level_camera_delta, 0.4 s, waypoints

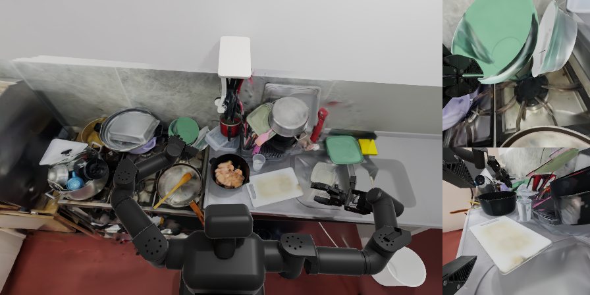R 453 1183 499, -79 44 43, 39 90 -21, 108. L -263 1230 830, -20 79 58, -44 46 -78, 4. Camera 1321, 1 84 54, 100 -1 0

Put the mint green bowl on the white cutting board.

R500500500500500500500 L557412392498537503496
